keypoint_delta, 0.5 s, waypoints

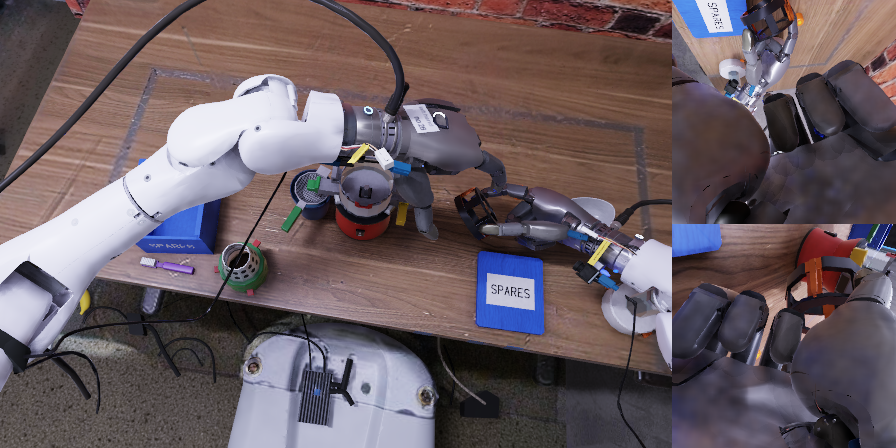R 244 700 278, -94 31 -12, -9 -60 -80, 71, tips -59 -125 233, -62 -211 234, -20 -138 138, 3 -141 131, 16 -149 122. L 159 562 244, 23 96 -18, 79 -7 61, 93, tips -83 120 213, -86 228 212, -36 150 119, -14 155 117, 2 161 108. Camera 810, 0 93 36, 100 0 0

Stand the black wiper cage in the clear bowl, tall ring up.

R481535468476347475514383561i500501500r500500500 L500500500504500502497501497t500500500i500500500
